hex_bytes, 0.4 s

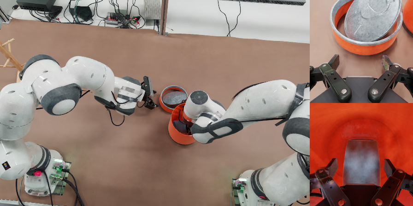R 196 1073 391, 0 100 0, 15 0 -99, 84. L 37 1099 570, 70 71 11, 16 0 -99, 84. Camera 1124, 2 90 45, 100 -2 0

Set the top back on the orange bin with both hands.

7FF801801800800800000800800800800800800000
